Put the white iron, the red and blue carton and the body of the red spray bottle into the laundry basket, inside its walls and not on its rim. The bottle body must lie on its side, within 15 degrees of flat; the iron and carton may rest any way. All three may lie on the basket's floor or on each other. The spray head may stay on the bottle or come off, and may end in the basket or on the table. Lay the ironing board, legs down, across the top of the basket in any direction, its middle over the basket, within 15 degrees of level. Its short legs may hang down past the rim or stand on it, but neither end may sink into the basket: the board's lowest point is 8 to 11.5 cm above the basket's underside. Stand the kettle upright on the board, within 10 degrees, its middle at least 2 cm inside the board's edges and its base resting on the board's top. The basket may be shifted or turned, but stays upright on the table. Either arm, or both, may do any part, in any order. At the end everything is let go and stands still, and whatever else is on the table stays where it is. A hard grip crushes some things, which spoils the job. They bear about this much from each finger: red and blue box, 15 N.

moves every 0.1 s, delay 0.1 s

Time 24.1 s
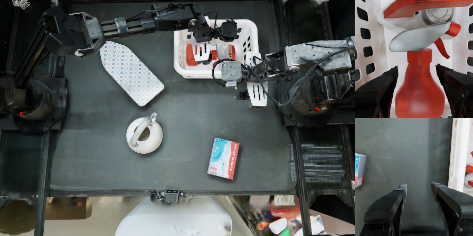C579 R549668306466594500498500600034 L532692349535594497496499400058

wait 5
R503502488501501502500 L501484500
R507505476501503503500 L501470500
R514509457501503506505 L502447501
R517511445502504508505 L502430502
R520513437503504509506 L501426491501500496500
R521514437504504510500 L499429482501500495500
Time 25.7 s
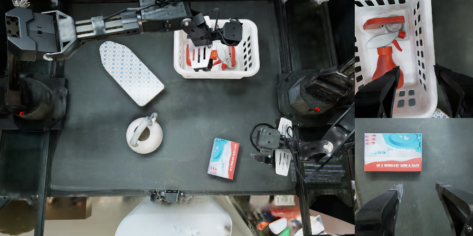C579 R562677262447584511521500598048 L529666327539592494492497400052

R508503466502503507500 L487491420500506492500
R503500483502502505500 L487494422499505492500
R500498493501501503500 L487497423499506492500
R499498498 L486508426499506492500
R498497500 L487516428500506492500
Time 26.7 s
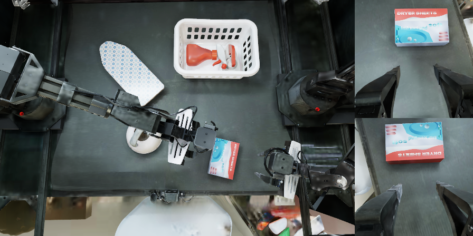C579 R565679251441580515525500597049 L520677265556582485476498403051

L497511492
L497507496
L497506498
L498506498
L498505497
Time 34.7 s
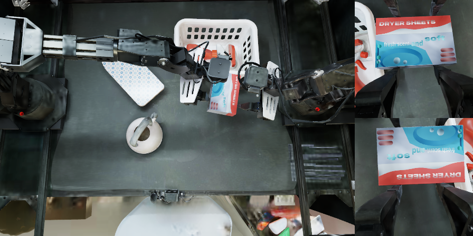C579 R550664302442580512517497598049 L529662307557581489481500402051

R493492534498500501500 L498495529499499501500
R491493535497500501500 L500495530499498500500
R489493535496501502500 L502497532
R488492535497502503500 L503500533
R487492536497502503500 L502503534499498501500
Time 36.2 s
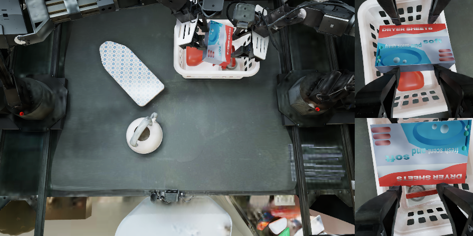C579 R547664342444583508513499599049 L527657345559581492486500401051

R489491510500500504500 L503511506
R488489510500500504500 L503510505
R488489509500500504500 L503511506
R488489509500500504500 L503511504
R488490507500500504500 L503511503
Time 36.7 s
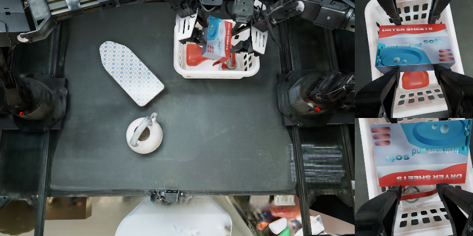C579 R547664345444583508512499599049 L527657348558581493487500401051

R488489505500500504500 L503511500
R488490502500500504500 L503512498
R489490501500500504500 L503511498
R489490501500500504500 L504511497
R489490501500500504500 L503513497
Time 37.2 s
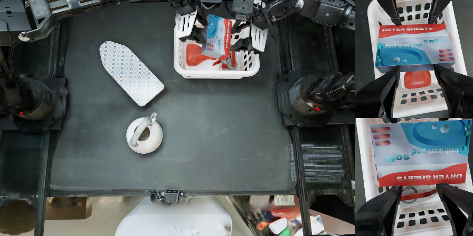C579 R546664347444582508512499599049 L526657349559581493487500401051

R489490501500500504500 L504511496
R488489501500500504500 L503511497
R488490501500500504500 L504511496
R489490501500500504500 L503512497
R489490501500500504500 L504512496
R489490500500500504500 L504510496
R489490501500500504500 L504512496
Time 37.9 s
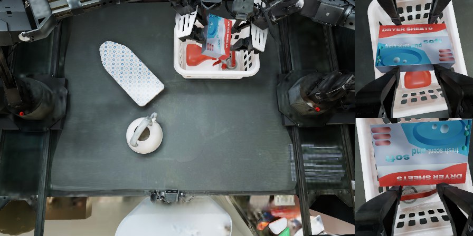C579 R547663347444582507512500599049 L527657350558581493487500401051

R489490500500500503500 L503512496
R486504500500500503500 L502525496
R484517500500500503500 L500538495
R485525497500500504500 L500546493
R486527494500499504500 L501549490
R487524493499500503500 L502546490497499501500
R488522493 L504544491497499501500
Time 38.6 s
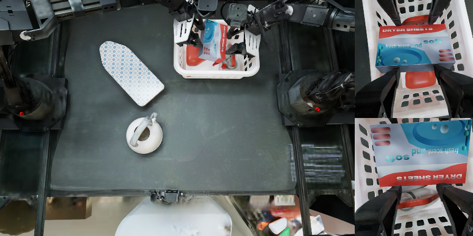C579 R545675348443582508512499599049 L525668351559581493487501401051

R489511494 L504533491
R489501493499499503500 L504524490
R494495492499499503500 L498517491
R500494491499499503500 L493516492
R504493491500499503500 L489514494
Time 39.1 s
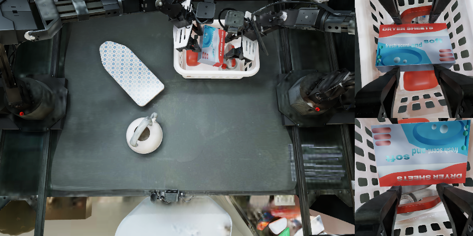C579 R545679348443582508512499599049 L524674351559581493488500401051

R508496493 L487508494
R508500496 L491503495
R506501499 L494502497
R504502499 L496503498
R503502499 L497503497
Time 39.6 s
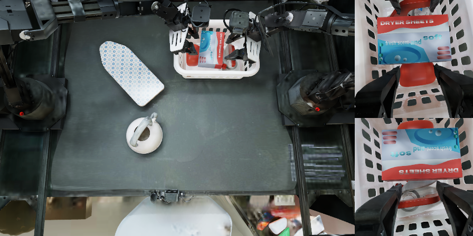C579 R546677346441580507511499599049 L522676349559581492488499401051

R503502499 L497503498
R502502499 L497505497
R502502499 L498502498
L499502499
hold
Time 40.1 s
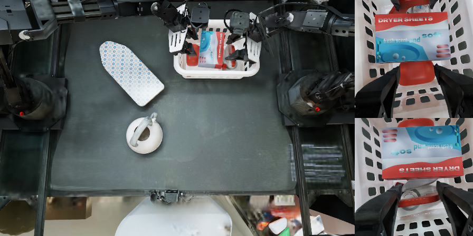C579 R547677345441580507511499599049 L521677349558581492488499401051

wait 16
R502487500 L498487500
R505474500 L494476500
R504461499 L491462499
R503454499501498500500 L490456499
R487453492515490509493 L480463484501501498500
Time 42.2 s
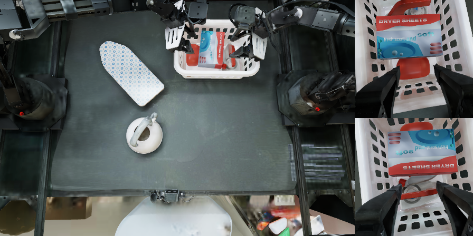C579 R549667344441581506511500599049 L517667348557582491487498401051

R473454485528484517493 L470473470
R455469473531479518500 L461486455500502499500
R446486463528477513500 L457493445
R442497460526478509500 L455496442499502499500
R441502461525481507500 L454497443500502499500
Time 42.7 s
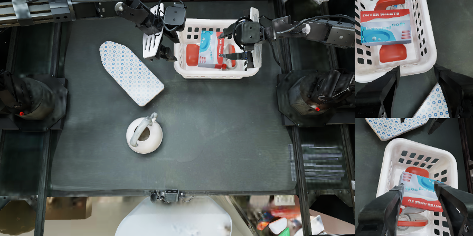C579 R533654335422561515488461591043 L503658333559580491486499401051

R445510465526485503500 L454498444500502499500
R447516468527488501500 L454499444500503500500
R455529474529492497500 L454500445500503500500
R462541478530495494500 L454502446500503500500
R468549482532496491500 L456501447501504500500
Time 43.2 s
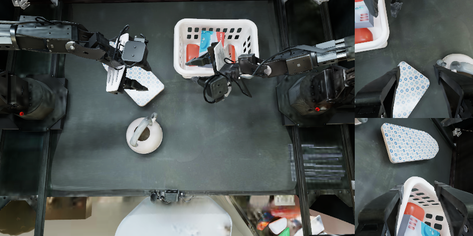C579 R512663320418553521469427561043 L482653309562578489484499401051

R471551484534496490500 L457502449501504501500
R477541487528498492500 L467504461502503501500
R483530489522499495500 L475506471502503501500
R489514493511499498500 L487509486502502502500
R494503496504500500500 L495510493502502503500
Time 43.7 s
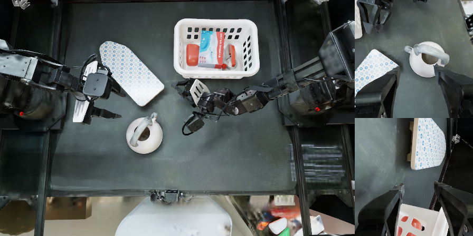C579 R503683315423550539457413524043 L467651290563576487481499402051

R496498498 L500510498502501503500
R496497497 L501510498501500503500
R496496496 L501510498501500503500
R496496496 L501509498501501503500
R497497497 L501509497
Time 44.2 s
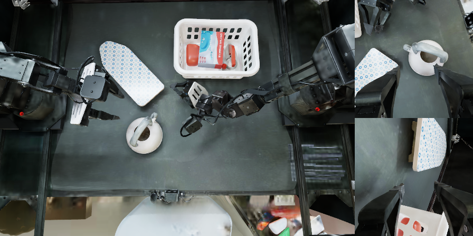C579 R502683315423549541456413523043 L466651290563577487481499402051

R499498499 L500506499
R499498499 L500503499
R499499499 L500502499
hold
hold
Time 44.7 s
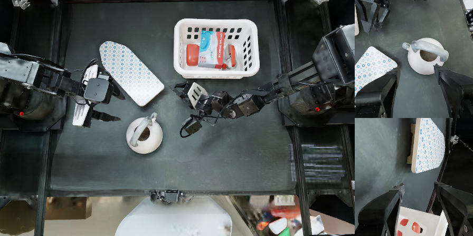C579 R501683314423549541457413523043 L466653290561578488481499402051

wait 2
R489507506
R479516512
R474519516
R475519519
R477517518
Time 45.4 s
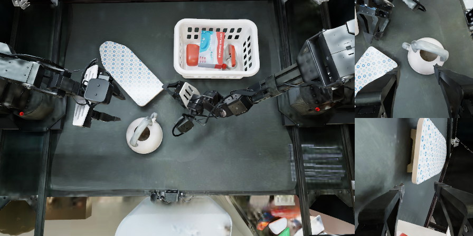C579 R493688317422548540457412522043 L466653290561578487481499402051

R479515516
R487509511
R495504507
R499498504502500503467
R500494503504500506467
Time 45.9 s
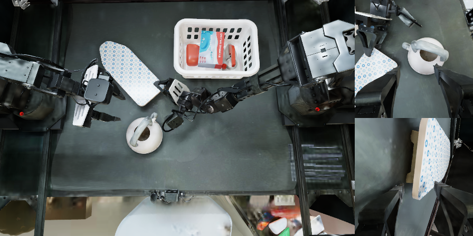C579 R487691320422548540458412522036 L466653290561578487481499402051

R501490504506500510471
R503490503507500511484
R504489501508500512486
R505489502509500513488
R505485501509500514489
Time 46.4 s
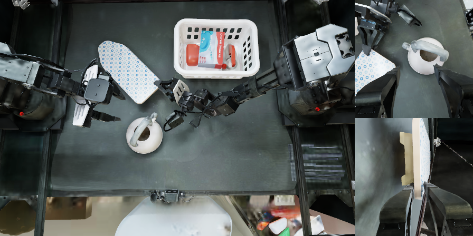C579 R486685321415529544475404515011 L466653290561578487481500402051

R504480500510500515491
R504474500510500515491
R504473500510500515492
R503481500506500509492
R503491500503500504492
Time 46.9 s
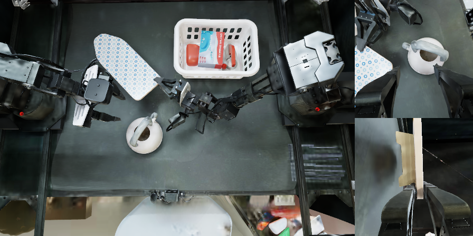C579 R486676321411504546497400502009 L466653290561578487481500402051

R502496501
R502498500
R503499500
R503499501
R502499501
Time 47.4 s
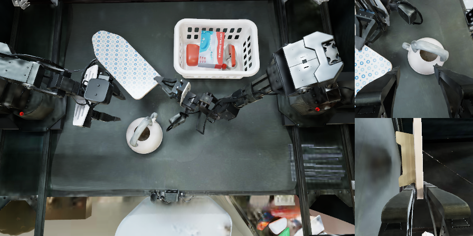C579 R486675321411501546499400501009 L466653290561578487481500402051

hold
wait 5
R511489500500503500492
R521479498500506500492
R534464495500511501492
R542456493500513501492
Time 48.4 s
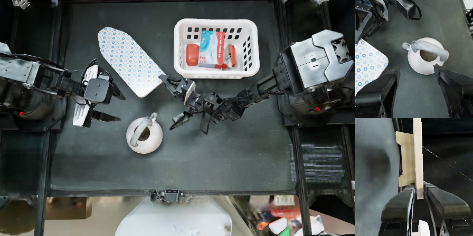C579 R492671322414502551498400501009 L466653290561578487481500402051

R549459492500514501492
R554467494500515501492
R559480494500515500492
R562487494500515500492
R565496493500515499492
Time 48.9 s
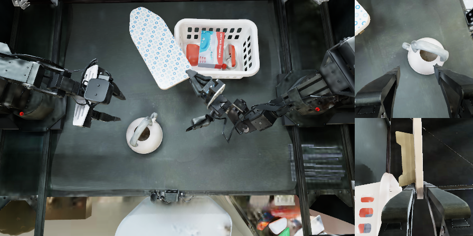C579 R515656319427500568501400501009 L466653290561578487481500402051

R566499493500515499492
R567501493500515498492
R567501492501515499492
R558508494501513499492
R550516495501512499492
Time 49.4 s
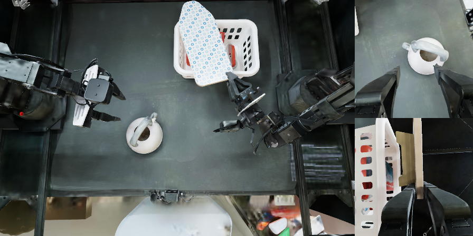C579 R543655317444501583502400502009 L466653290561578487481500402051

R530525498501507498492
R514531499502503497492
R504530501502501497492
R502528501502500497492
R501518500
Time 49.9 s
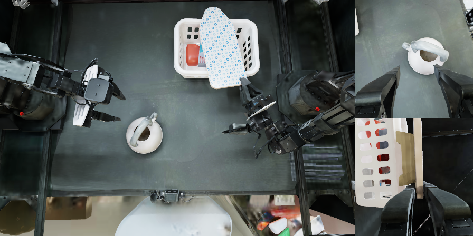C579 R553665316452501587502400502009 L466653290561578487481500402051

R501510500
R500505500501500498524
R500504500501500498524
R500503499500500499517
R500502499
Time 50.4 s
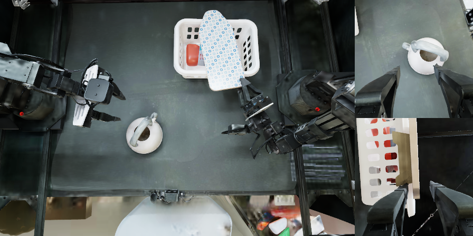C579 R553668316452500587501400501031 L466653290561578487481500402051

hold
hold
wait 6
R506500487 L501500496499496503500
R513500476 L502500492498492506500
R515500469 L503499485497487510495
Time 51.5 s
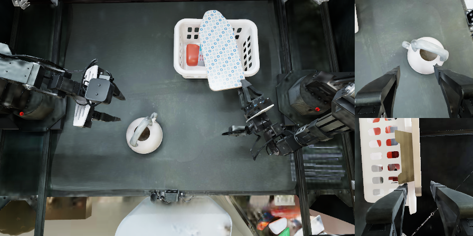C579 R555669312452501588501400502031 L466654289559580489486497401051

R515499470 L505499481498483512495
R510498483 L506498479500479511500
R505498493 L507497478502478509500
R502499500 L507498479504476505500
L507498481505474503500
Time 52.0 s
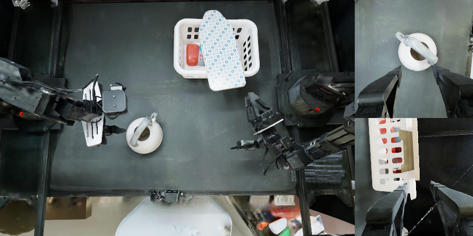C579 R559669305451501587501400502031 L468654280547588503517494402047

L506502484508473500500
L506505487510472497500
L505509490512472493500
L505511491514471491500
L505512492516472487500
